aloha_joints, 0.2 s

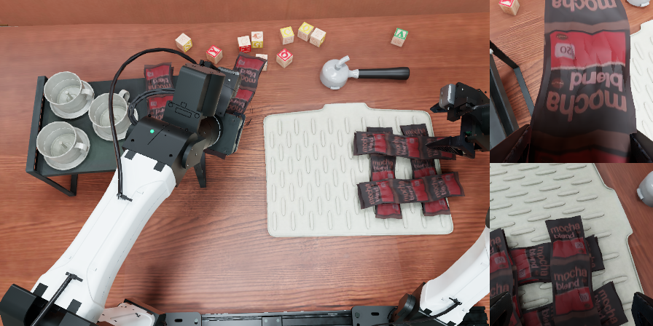R joints -29 119 100 -82 -41 -110, 366 -335 152, 20 63 -75, 96 -27 4, 77. L joints -25 86 77 -45 -1 -2, 360 87 232, 54 -24 -81, -38 -92 2, 57. Camera 25 36 895, 35 2 -94, -3 -100 -3
[-0.428, 1.495, 1.336, -0.779, -0.016, -0.040, 0.56, -0.500, 2.073, 1.737, -1.425, -0.708, -1.912, 0.77]

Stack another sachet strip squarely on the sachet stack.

[-0.404, 1.462, 1.337, -0.787, -0.181, -0.185, 0.16, -0.557, 2.157, 1.794, -1.442, -0.668, -1.947, 0.77]
